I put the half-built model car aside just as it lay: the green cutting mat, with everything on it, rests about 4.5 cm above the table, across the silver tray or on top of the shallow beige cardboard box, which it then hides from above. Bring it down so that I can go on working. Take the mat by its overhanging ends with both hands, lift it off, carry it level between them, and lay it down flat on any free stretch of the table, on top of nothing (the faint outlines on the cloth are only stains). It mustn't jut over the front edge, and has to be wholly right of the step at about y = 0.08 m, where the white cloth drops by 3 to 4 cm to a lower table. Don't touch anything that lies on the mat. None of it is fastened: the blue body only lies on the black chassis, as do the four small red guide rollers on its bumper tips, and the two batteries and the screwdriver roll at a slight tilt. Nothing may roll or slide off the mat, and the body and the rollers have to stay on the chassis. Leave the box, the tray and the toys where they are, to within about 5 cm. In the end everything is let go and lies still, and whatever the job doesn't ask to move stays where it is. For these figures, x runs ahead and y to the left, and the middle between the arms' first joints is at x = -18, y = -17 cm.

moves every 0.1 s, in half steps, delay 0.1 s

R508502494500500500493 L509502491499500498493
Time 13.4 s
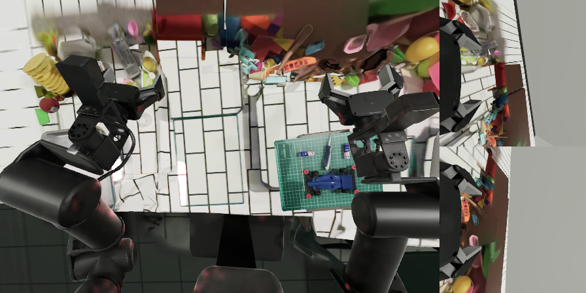C595 R566616290490529595599498511107e576610152 L448617289510559580599502486107e432613176

R516502487501498502493 L516502483499500498493
R533506472500498504489e546480467 L534506465495500496488
R545508461500498504493e560472456 L548510453493502495492
R542510467498498501495 L544508459495502494495e510502477
R537512467497496504492 L542508458494502492492e510502477
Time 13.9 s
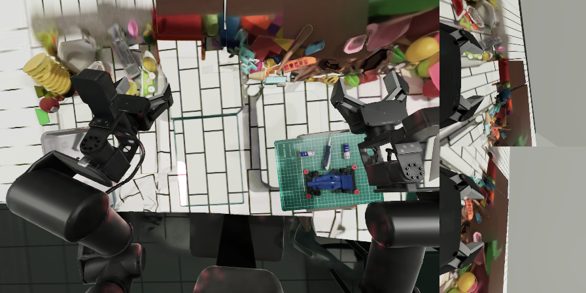C595 R573618284487528595599501513095e583607146 L457618281513561578599498485094e437614173

R542508463499494507493e536470461 L539510453492502493493
R546512463498496505495e543468460 L544508455492502493495
R548518462496494506492 L548508453491502491492
R547516460496492509493 L550510449490502489493
R545514466496496506495 L537512458491500491495
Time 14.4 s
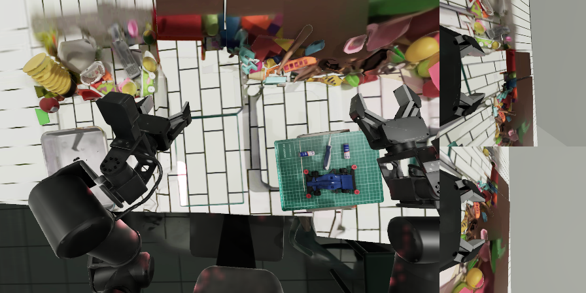C595 R583619275478528593597509520083e590600138 L469621269519566573598490483082e442615167

R543514465495496507492 L539514458491502491492
R545516461494494510493e529468474 L548514453490502489493
R542514467495494507495e530470480 L542512458491502491495
R541516466492492506493 L542512458491502491492
R542514463492492511494 L546514454490502489493e509494466
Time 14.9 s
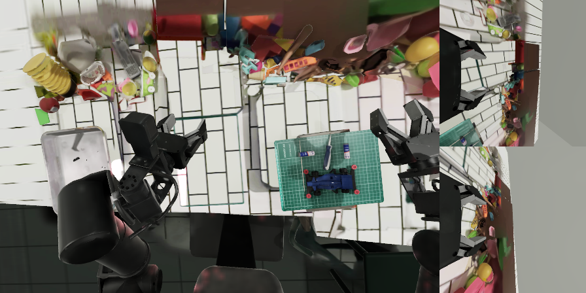C595 R591622267469529591595518526074e595595133 L478624259525569567597481483073e446615159

R539514471494496505495 L539510462491502491495e497494472
R536516470492494506492 L536516461489502492492
R540516464490490512493 L545518457488502490493
R535514473493494508495 L536512466491502491500
R535514471490494507492 L536510466493502490492e476492476
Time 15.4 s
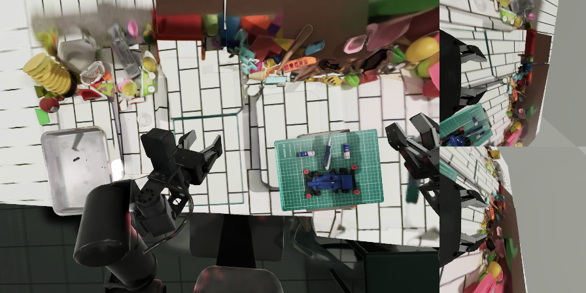C595 R601625258460532586590529532063e601589131 L490626249534572561594470484061e448613151

R535516464486488512493 L546514458490502489493e465490471
R547522460482486514490 L553526446486506489489
R546522463482488514493 L552524448485506488492
R544522464481488512489 L550522452486504485489
R540524464480486513492 L550520457486504485492e469490480
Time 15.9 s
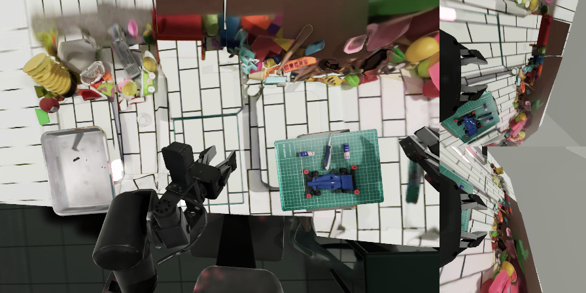C595 R609629250446537576582544537050e608584133 L500631238542574553590460485048e445611145

R536524466477486512492 L546522458486504485492e459492490
R535524467477486512495 L543528460486506489495
R531524468477484512500 L543524462486506487500
R529526469474484511500 L541520466486504485500e475494495
R525526474473484509500 L535522468486502485500e465496502
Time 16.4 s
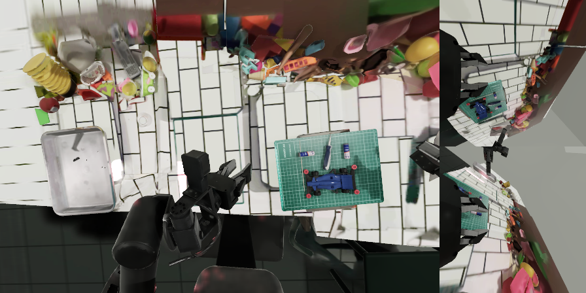C595 R617636240430545556569562537042e620576142 L512636229554573541583445488040e441609142

R522524477473486509500 L534528469487504489500
R519526479472486507500 L535524473486504487500
R517526480471484506500 L532524475486504487500e475500513
R513526482472484503500 L530522480486504487500e465502520
R511526483472486503500 L526526480487506489500
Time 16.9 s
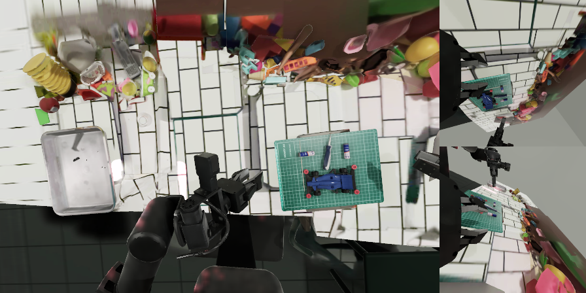C595 R621642235421552534561574529042e628570155 L520642223563571531576435493040e436609143

R508526485471486501500 L524522485486504487500
R505526488472486499500 L520522487486504487500
R503522492474486498500 L519520493486502487500e478504523
R501522493474486498500 L517520494486502487500e472504528
R501518497478488496500 L514522493489504488500
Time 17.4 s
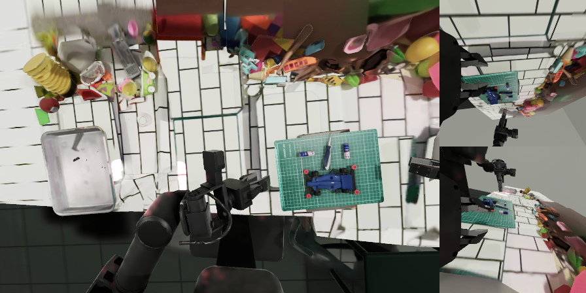C595 R622648231419558510559579517042e632567167 L525648220573566521567426499040e433609147

R498516501479490495500 L511520495489504488500
R499508503487494496500 L505512497492502493500
R498506505491494496500 L503510501492502493500
R500510500487492493500 L507510501491502491500e483502524
R496508502488494495500 L504510503494502492500e481502523
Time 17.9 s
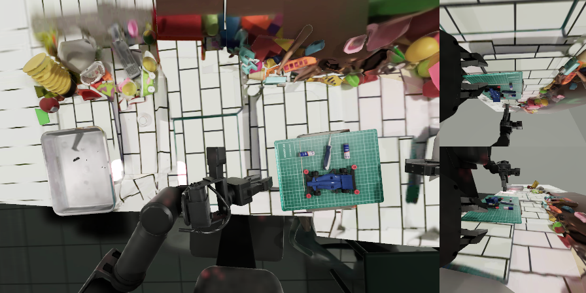C595 R622651230422562498562578511042e632568175 L527650219578561514561421504040e431610151

R495506503492496497500 L504510498495502494500
R496508502491496496500 L506510499492502493500
R496510502493496495500 L506510499495502494500
R495508503 L504506503
R496504502 L503504501e490500512
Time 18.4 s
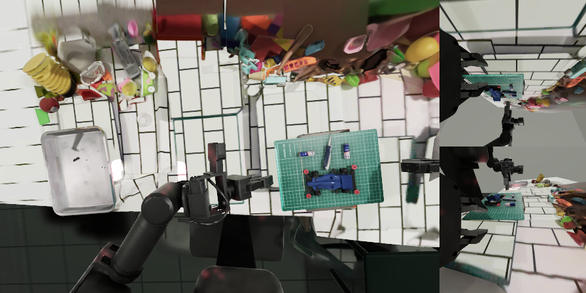C595 R621653230424565491564576508042e631569179 L527653219581558511558419507040e429611154

Le491500509
hold
hold
hold
R484506499 L516504501
R469512496 L532512501
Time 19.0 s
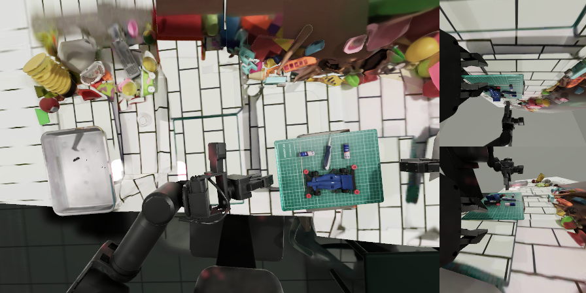C595 R619654230424565491564576508042e630570178 L529654219581558511558419506040e430611156

R454518494498498501500 L547516503
R455520492 L547518505499500498500
R466514495 L535512502
R475514495 L527512504e502504521
R478514496 L524512503e497504524
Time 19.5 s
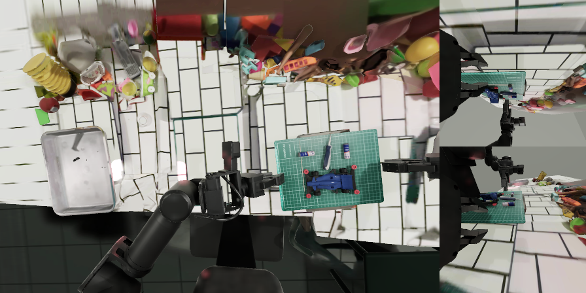C595 R611658229425565490564576508042e629573177 L538658220581558511557418507040e435613158

R478514496 L521514501
R486508498 L513508500
R487506497501500502485 L513504503499498498485
R487508497501500502485 L513506503499498498485
R492506497500498500489 L509504500500500500490e489500519
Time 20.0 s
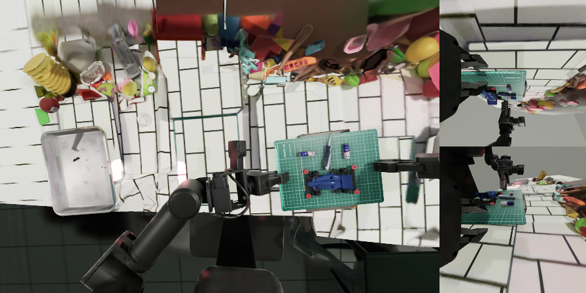C595 R608660229424564490564577508029e628575176 L542660220581557511557418508027e435613161

R496502500500498500487 L505500502500500500487e481500521
R498498501500500500489 L500500500501502502489
R498498501500500500485 L500500500500500500486
R498498501500500500490 L500498500500500500491
R496496500501500502492 L502496499500500500493
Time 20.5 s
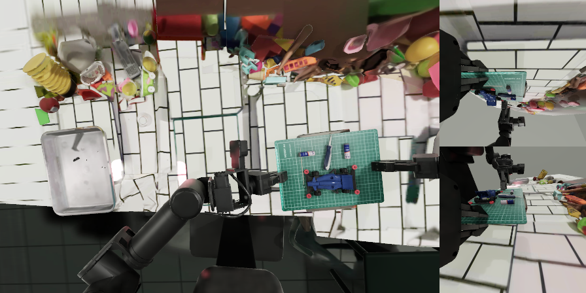C595 R608661229425565490565576508016e628575176 L542660220581558511557418507014e433613164

R496494500501500502492 L502494499500500500493
R497492499501500502492 L502492499500500500493e488498511
R497490499 L502490499e484498513
R497490499 L502488499
R496490500 L502488499
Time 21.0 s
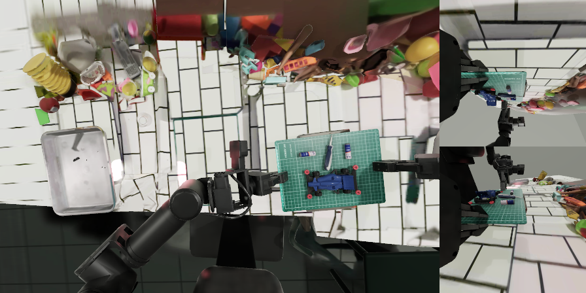C595 R608659229424565491564576508016e629574175 L542658220581558511557418507014e432613165

R496492500 L502492499
R497496499 L502496499
R497498499
R496500500
R496500500
R497500499
R497500499
R496500500
R496496500 L502494499
R497492499 L502490499
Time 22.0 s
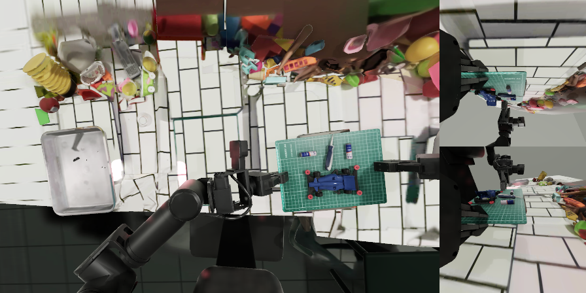C595 R608658229424565491564576508016e629573175 L542657220581558511557419507014e431613164

R491482500 L496482500
R487476502 L491476500
R474474507498496501490 L480474501500498500490
R464472509 L471472501
R450478517501494502490 L457480504500494500490
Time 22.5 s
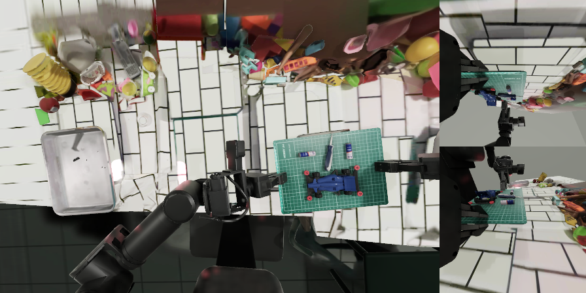C595 R604653230425565489564576508016e629573175 L538652221581558511557419508014e428612163

R438486520501492502490 L446486505502494499490
R429494523501492502490 L437494505500494500490
R426496527503492501490 L435496509500492500490
R445498519503494501490 L454498506502494499490
R445496519501494502490e490510525 L454498506502494499490
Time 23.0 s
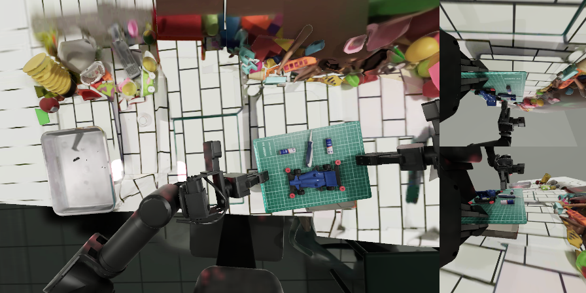C595 R588651235426565485564576513016e626578179 L523651222580558516557419511014e417607159

R435498522499494503490e488512533 L443498507499494498490
R447496518499494503490 L454496506
R444496518501494502490 L452498507500494500490
R432496521500492500490 L443498507502494499490
R447498518501494502490 L455498505
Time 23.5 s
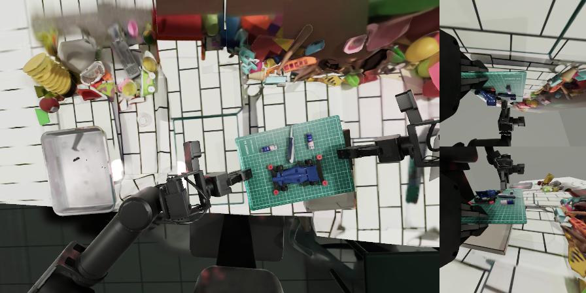C595 R575651239426565481563576515016e623581185 L511651223579558520556418514014e409602156

R447498518501494502490e486508530 L456498507500494500490
R436498519501494502490e481510537 L446496505500494500490
R454496515 L462496506
R454496515501494502490 L462496506502496499490
R441498517498494501490 L451498505501494497490
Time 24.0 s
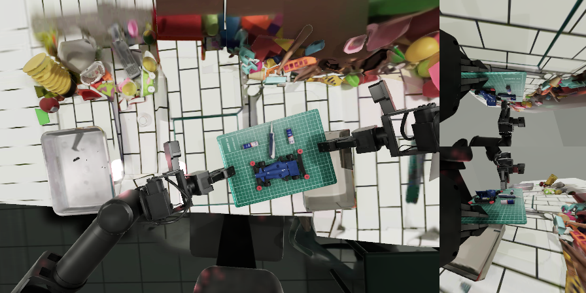C595 R564651243427565478563576518016e618585192 L500651225578558523556418516014e401595154

R429498523499492503490 L438498507500492500490
R432496521499492503490 L443496507500492500490
R436496519501494502490 L446496508500494500490e479472486
R438498519501494502490 L447498507500494500490e482474487
R439498518499494503490 L450498508502494499490
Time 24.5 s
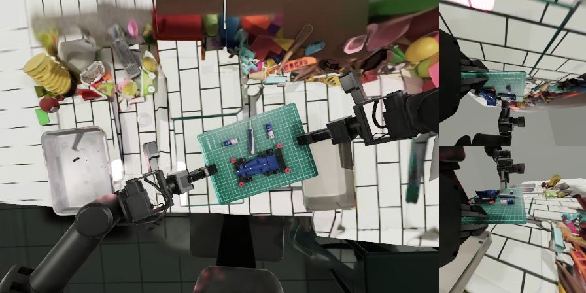C595 R547652249429565474561576522016e610588203 L484651226576558528555419520014e394587151

R441496517498494501490 L452498507502494499490
R445498515498494501490 L456500507
R447502516501494502490 L458502506500496500490
R450506512 L460506505500496500490
R452510511499496503490e481492532 L463510503499496498490
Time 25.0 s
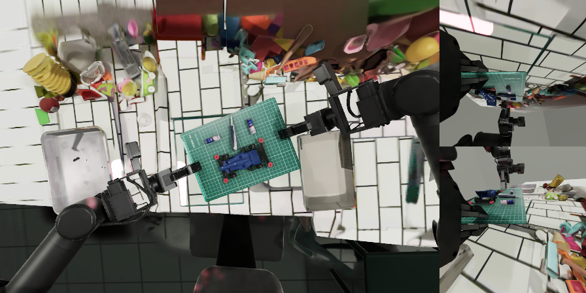C595 R536652253430565472561576524016e604588210 L474652228575558531554419521014e391582150

R458514510499496503490e484484535 L469516505499496498490
R464516509500494500490 L473518505
R469522505 L479522504502498499490
R475524504 L482524505e509510495
R482526500e492488520 L492526502
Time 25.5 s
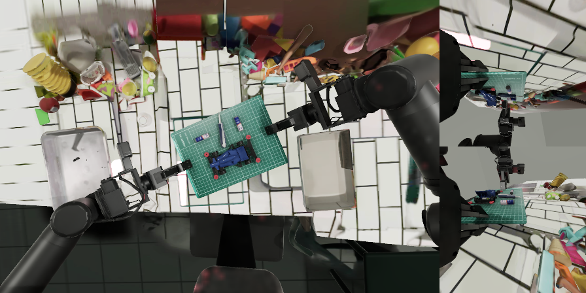C595 R529658255430565470560576526016e599587216 L467658228575558532553419523014e390582150

R487526500e495486521 L495526503500498500490
R493522499 L501522502
R495520498 L501520502
R493510499 L500512504
R495508498 L502510504
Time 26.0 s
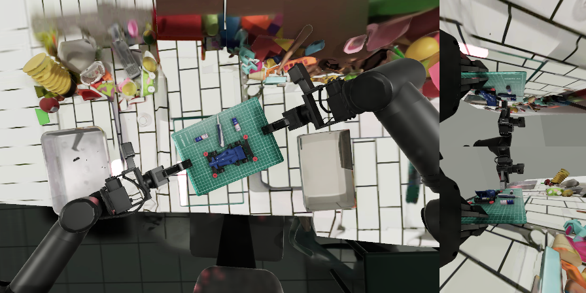C595 R528664255430565470560576526016e598586218 L467663228575558533553419523014e393584150

R493510499 L500512504
R493510499e495492512 L502510504
R493508499e496490513 L500510504
R497508499 L502510504
R496504497 L504506503
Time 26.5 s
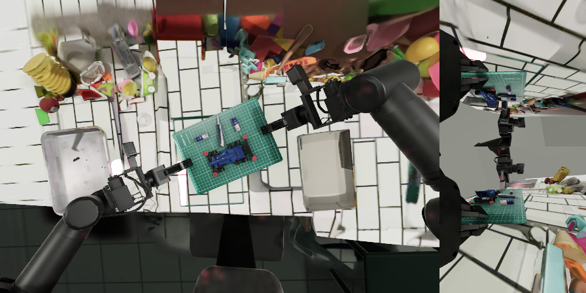C595 R528666255430565470560576526015e598586219 L467667228575558533553419524014e393586151

R495504498 L502504504
R493506499 L502504504
R493504499 L501504502
R495500498
R495498498 L502498504
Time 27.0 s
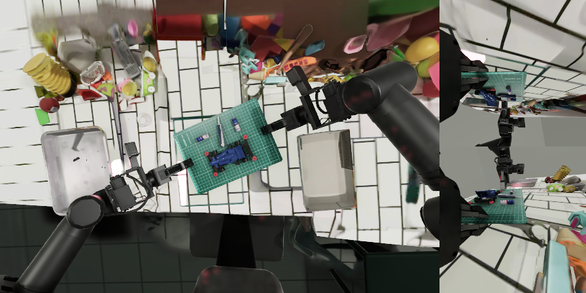C595 R528668255430565470560576526015e597586219 L467668228574558533553419524014e394587151

R495496498 L502496504
R495496498 L502496504
R495498498 L502498504
R495498498 L502498504
R495498498 L502496504
R495500498 L502500504
R495502498 L502502504
R495506498 L502506504
R493506499 L501506502
R495506498 L501506502
R500500500 L500500500
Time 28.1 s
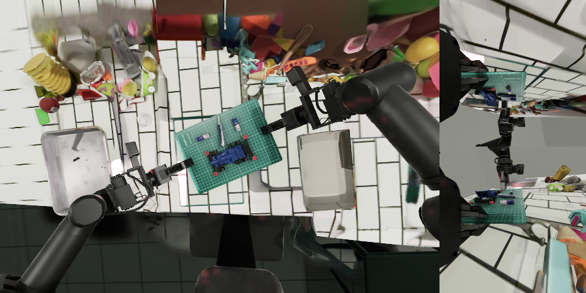C595 R528669256430565470559576525015e597586219 L467669229575558533553418523014e394587151

hold
hold
hold
R500504500
R500506500
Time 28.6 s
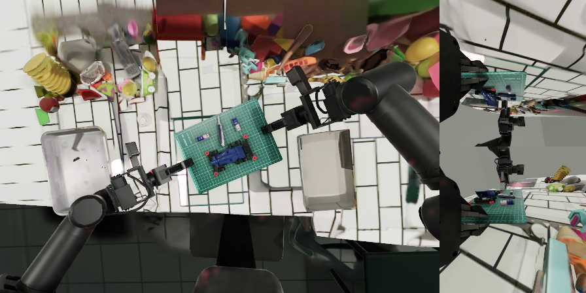C595 R528669256430564470559577526015e597586220 L467669228575558533553418523014e394587151

R500510500
R500512500
R500500500
R500500500500500500490
R502500499
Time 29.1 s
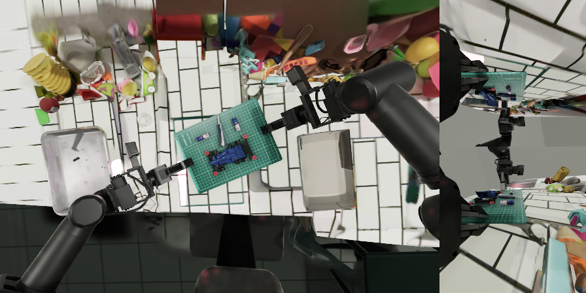C595 R528669256430564469559577526015e596586220 L467668228575558533553418523014e394587151

hold
hold
hold
R500498500499500498514 L501498502495500512514
R497496499499498498505 L504496503491500522508
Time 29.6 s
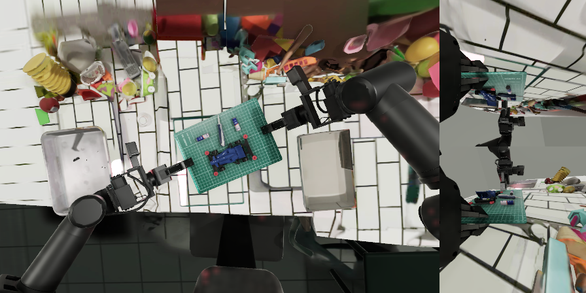C595 R528668256430564469559577525019e596586220 L467668229571563532557422525018e395588152

R497498499501498497500 L505496504488502529510
R500502500502500495500 L502500504485500532505
R500500500504500494500 L505500504486500534511
R499500498505500493500 L506500504486500534509
R499500498504500491500 L504502503485500532507
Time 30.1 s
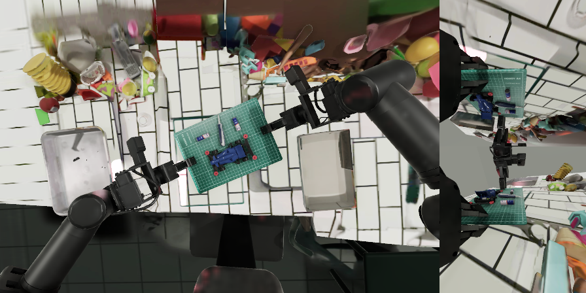C595 R528668256434569471563573528020e597586220 L468668229548585521578447534032e396590154

R499500498503500492500 L501504502487500531500
R497500499503500492500 L501504502489500526500
R497498499503500492500e506492504 L501504502491500522500
R497498499504500494500e508490503 L498504501494500514500
R503500501504500494500 L498502501496500506500
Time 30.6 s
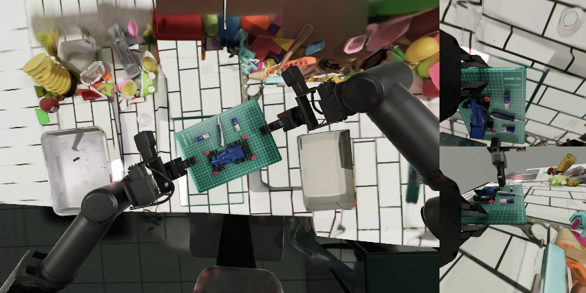C595 R528669255439574472568567529020e598585219 L467670229530595513587467537034e400595158

R504498503504500494505 L495500498
R509498504504500494505 L492500497
R513498507 L489500497
R515500508 L487500497
R518500509 L487490496501500497500
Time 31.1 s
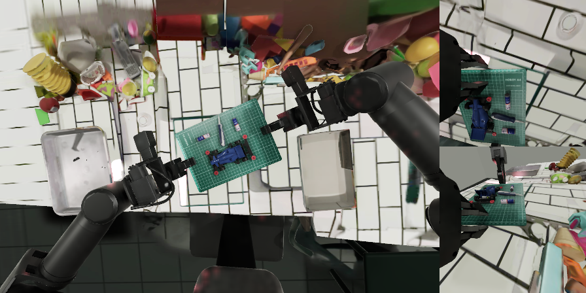C595 R529668256441576473569565531024e599584219 L465669228529595512587468538034e399594157

R521498510 L485482497502500495500
R519492511502500495500e512480510 L483466497504498494500e484476481
R519486511502500495500e514478509 L484456495505498493500e480472479
R519460511504500491500 L484444495504500491500
R515438508504500491500 L484440495504500491500
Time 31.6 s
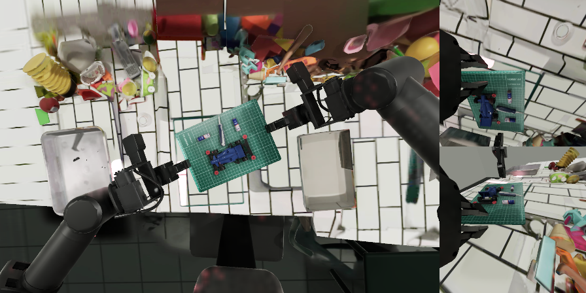C595 R533663257444579474572562531024e602580220 L462658226536592515584461537034e394587154

R511416512507500492500 L484442499505500493500
R513410511506500490500 L487448497
R510444511504500495500 L491472500
R505482511e512482505 L494492501
R504500503e506488504 L496502500
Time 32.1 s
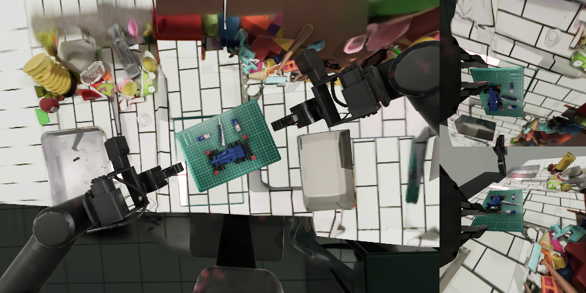C595 R534650258447581476574558532024e606576220 L460650225539591517583458536034e390581152

R505500502
R504500503
R502498504
hold
hold
hold
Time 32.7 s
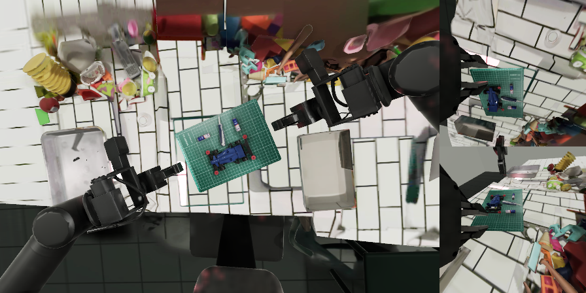C595 R535650259447582476575558533024e607575220 L460650225538591517583458536034e390581152

hold
hold
hold
hold
hold
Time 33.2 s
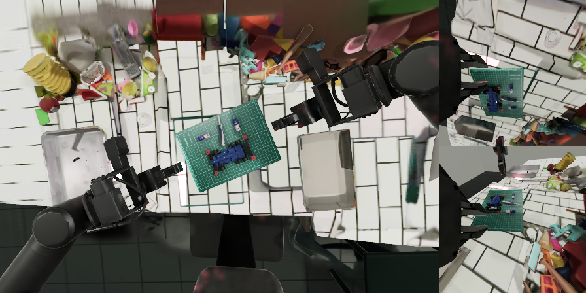C595 R535650259447582476575558533024e607575220 L460650225538591517583458536034e390581152

hold
hold
hold
hold
hold
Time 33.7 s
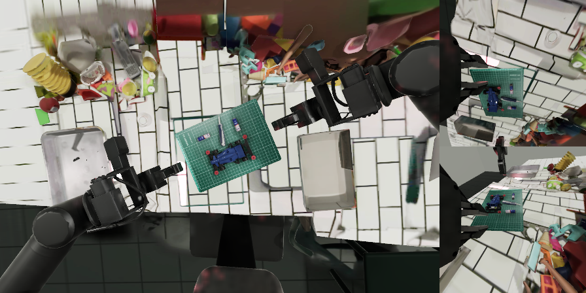C595 R535650259447582476575558533024e607575220 L460650225538591517583458536034e390581152

done
